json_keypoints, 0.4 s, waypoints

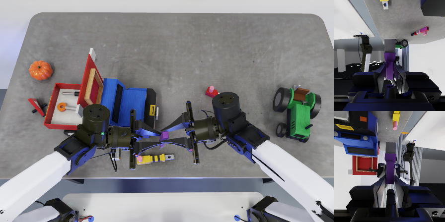R 204 -4 232, -6 96 -28, -100 -8 -5, 23. L 204 7 204, 4 -95 -30, 100 3 2, 20. Camera 9 -5 835, 41 -1 -91, -1 -100 1
{"right": {"points": [211.1, -118.9, 265.9, 225.1, -2.2, 233.3, 182.1, -5.6, 231.2]}, "left": {"points": [199.6, 121.8, 240.1, 224.0, 8.0, 204.6, 183.8, 6.7, 204.0]}}

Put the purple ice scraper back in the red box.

{"right": {"points": [210.6, -118.7, 266.5, 232.3, -1.5, 234.3, 174.2, -6.0, 231.5]}, "left": {"points": [199.4, 122.3, 239.6, 214.0, 8.4, 203.6, 194.0, 7.7, 203.3]}}
